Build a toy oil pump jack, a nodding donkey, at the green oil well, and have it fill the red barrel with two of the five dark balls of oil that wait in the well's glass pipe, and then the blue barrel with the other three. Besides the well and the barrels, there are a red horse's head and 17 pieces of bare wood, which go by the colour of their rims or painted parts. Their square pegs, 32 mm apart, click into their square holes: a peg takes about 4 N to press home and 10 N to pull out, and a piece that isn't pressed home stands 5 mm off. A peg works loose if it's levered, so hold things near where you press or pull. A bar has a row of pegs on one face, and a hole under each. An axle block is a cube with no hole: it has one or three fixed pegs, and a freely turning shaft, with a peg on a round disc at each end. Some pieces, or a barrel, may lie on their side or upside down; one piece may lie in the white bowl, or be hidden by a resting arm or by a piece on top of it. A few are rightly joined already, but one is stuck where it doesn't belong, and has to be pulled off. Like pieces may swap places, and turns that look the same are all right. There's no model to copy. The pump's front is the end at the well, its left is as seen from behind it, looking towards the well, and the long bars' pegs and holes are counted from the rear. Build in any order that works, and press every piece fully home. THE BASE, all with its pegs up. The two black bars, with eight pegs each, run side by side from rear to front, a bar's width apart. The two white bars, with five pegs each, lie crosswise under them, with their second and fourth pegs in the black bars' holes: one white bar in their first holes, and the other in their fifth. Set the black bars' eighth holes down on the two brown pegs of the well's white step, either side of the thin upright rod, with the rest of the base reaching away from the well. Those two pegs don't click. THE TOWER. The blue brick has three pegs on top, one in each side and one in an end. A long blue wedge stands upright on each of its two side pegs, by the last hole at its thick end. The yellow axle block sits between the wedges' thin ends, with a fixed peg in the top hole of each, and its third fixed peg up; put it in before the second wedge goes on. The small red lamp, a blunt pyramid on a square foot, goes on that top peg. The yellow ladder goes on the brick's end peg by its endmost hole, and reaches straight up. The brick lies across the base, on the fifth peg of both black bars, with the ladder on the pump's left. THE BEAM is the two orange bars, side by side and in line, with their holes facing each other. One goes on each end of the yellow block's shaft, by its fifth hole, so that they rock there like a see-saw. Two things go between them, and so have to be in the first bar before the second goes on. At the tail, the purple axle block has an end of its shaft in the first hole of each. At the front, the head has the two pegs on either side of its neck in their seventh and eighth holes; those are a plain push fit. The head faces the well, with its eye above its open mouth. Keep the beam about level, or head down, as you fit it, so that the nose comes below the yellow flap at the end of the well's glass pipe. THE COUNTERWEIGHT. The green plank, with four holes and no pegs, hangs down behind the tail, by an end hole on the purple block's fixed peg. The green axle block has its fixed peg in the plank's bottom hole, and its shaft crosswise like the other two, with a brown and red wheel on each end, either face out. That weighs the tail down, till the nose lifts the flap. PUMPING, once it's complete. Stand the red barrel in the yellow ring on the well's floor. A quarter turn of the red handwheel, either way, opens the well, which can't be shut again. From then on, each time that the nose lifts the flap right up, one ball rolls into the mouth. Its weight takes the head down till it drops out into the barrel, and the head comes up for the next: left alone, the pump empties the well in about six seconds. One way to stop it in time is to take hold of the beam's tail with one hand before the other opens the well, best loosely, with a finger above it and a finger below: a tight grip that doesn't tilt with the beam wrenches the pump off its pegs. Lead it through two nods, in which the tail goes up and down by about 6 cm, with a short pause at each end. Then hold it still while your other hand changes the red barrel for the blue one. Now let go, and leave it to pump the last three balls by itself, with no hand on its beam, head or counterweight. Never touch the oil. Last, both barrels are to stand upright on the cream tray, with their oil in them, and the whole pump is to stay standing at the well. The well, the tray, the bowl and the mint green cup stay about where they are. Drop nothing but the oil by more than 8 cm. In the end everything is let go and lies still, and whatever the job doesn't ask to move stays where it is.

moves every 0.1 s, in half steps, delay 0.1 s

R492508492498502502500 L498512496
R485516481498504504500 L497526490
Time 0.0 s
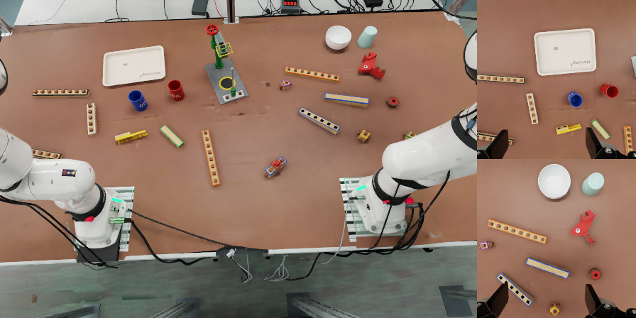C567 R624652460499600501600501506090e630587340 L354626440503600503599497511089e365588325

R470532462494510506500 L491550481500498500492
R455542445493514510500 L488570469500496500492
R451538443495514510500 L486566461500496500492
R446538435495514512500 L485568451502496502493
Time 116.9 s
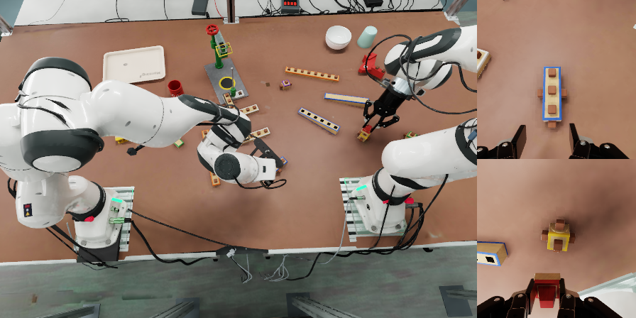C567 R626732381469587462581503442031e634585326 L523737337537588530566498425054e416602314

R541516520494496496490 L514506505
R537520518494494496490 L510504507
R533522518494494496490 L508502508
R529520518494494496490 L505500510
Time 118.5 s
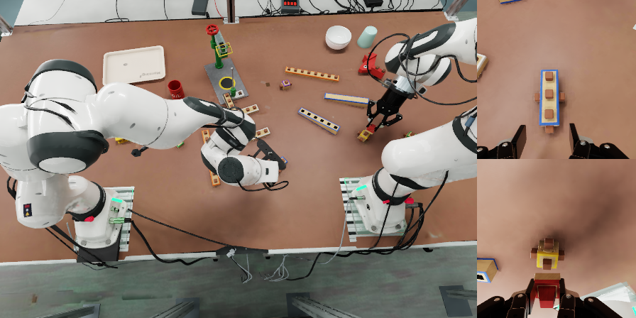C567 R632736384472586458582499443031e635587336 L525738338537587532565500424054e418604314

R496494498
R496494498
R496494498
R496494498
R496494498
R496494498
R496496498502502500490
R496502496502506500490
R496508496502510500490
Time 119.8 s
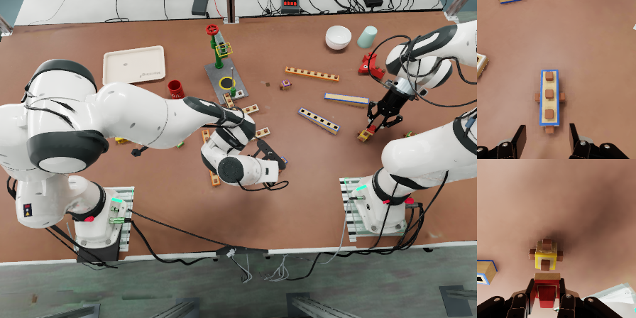C567 R632737383471587460581499441031e635586335 L525738338537587532565500424054e418604314

R492508504500512500490
R492508506500510502490
R492508506500510502490
R492510506500510502490
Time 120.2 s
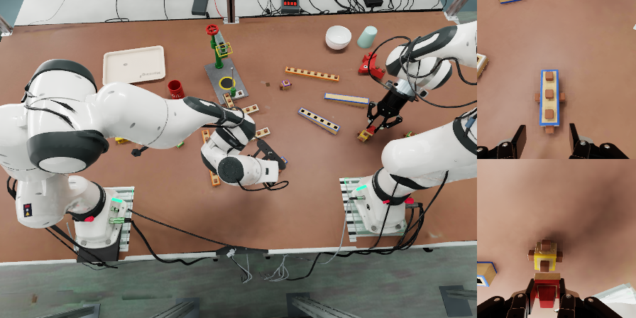C567 R632738383471587460580499440031e635586335 L525738338537587532565500424054e418604314

R492510506500508502490
R492512506500508502490
R492512506500508502490
R492514506500508502490
R492514506500508502490
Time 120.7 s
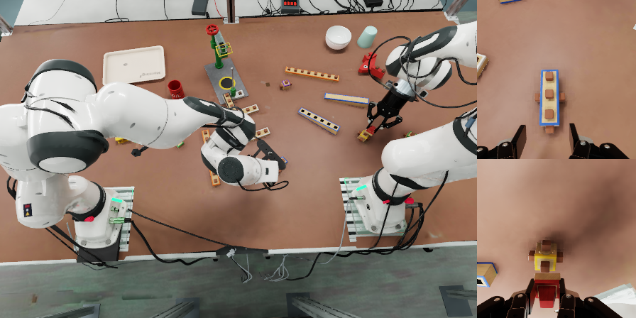C567 R632738383471587461579499439031e635586335 L525738338537587532565500424054e418604314

R492514506500508502490
R492514506500508502490
R492516506498508502490
R492516506498506502490
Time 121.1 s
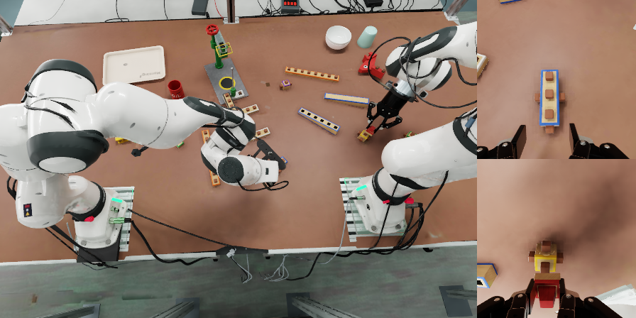C567 R632738383471587461579500439031e635586335 L525738338537587532565500424054e418604314

R492516506498506502490
R492518506498506502490
R492518506498506502490
R492520506498506502490
R494520504
R496520502
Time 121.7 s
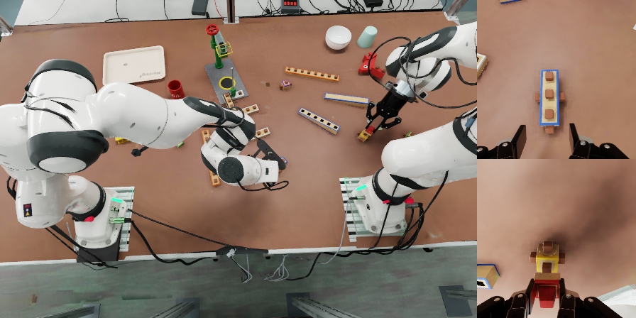C567 R632739383469587462578500437031e635587336 L525738338537587532565500424054e418604314

R498518502
R498516504
R498514504
R496514506
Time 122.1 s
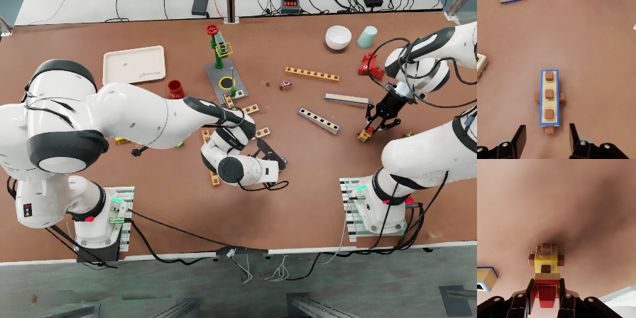C567 R632740383469587462577499437031e635587337 L525738338537587532565500424054e418604314

R496514506
R496514506
R496514504
R496514504
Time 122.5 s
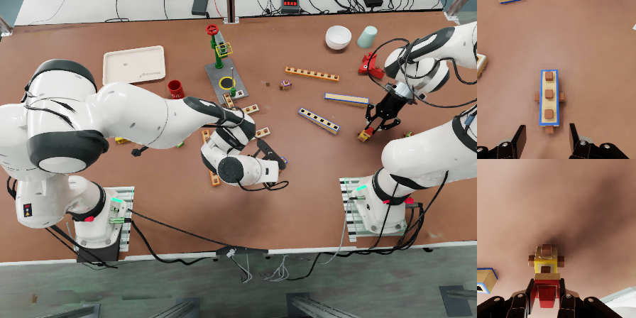C567 R632741383469587462577499436031e635587338 L525738337537587532565500424054e418604314

R496514506
R496514506
R496514506
R496514506
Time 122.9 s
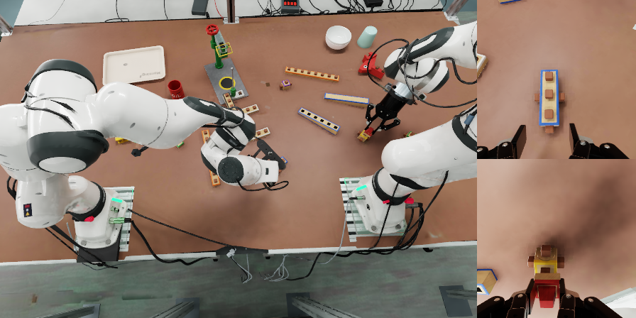C567 R632741383469587462577499436031e635587338 L525738337537587532565500424054e418604314

R496514506
R496512506
R496512506
R496510506
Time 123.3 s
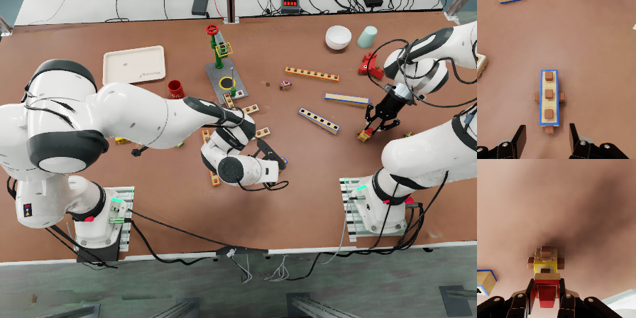C567 R632742383469587462577500436031e635587339 L525738337537587532565500424054e418604314

R498506506
R498506504
R498506504
R498506504
R498506502
R500506502
R500506502
R500506502
R500506502
R500506502
R500506502
R498506502
R498504504
R498504504
R498504504
R496504506500500498490
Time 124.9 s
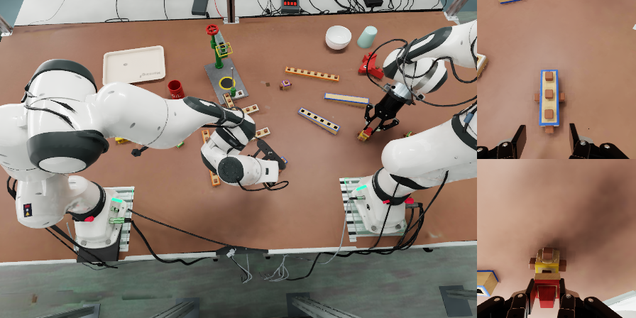C567 R631742383469587462578500437031e635587340 L525738337537587532565500424054e418604314

R496504506
R496502506
R496502506
R496502506
R498502506
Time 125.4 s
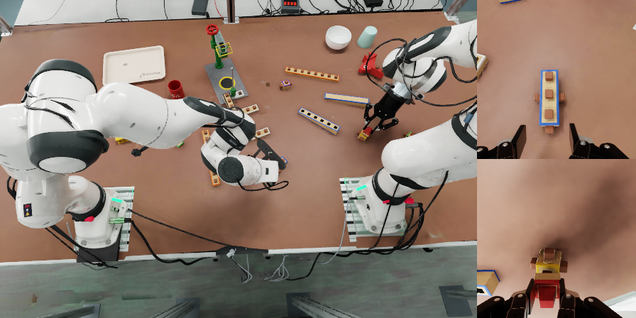C567 R631742384469587462578500437031e635587340 L525738338537587532565500424054e418604314

R498502504
R500504502
R502504500
R502504500
R504506498
R504506496
R504506496
R506508496
R506508496
R506508496
R506508496
R506508496
R506508496
R506508496
R506508496
R506508496
R506508496
R506508496
R506508496
R506508496
R506508496
R506504496
R506500496
R506496496
R506490496
R506486496
R506480496
R506476496
R504470494
R504468492
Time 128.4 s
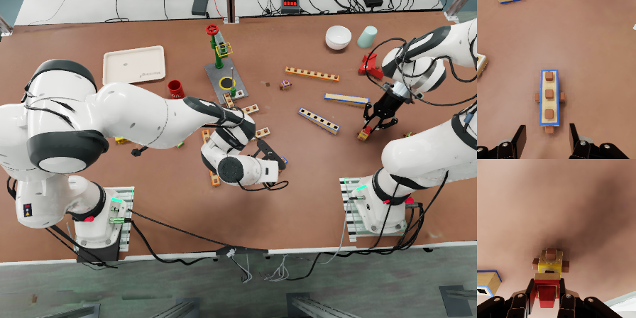C567 R631742385469587462578500437031e635588340 L525738338537587532565500424054e418604314

R505466490
R505466490
R505466488
R505468488
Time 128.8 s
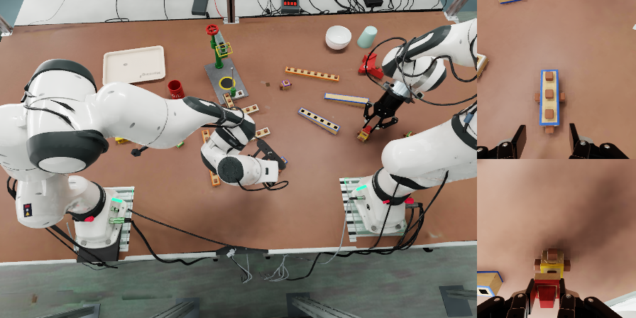C567 R631741385469587462577500437031e635587340 L525737338537587532565500424054e418604314

R505468488
R505468486
R505468486
R507470490
R506476494
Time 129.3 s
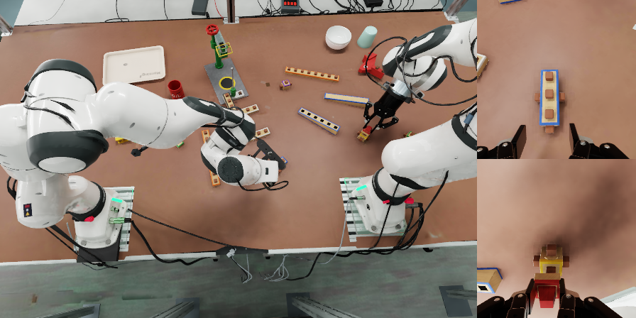C567 R630740384469587461577499437031e635587339 L525737338537587532565500424054e418604314

R506484496
R504492496
R502500496
R500504496
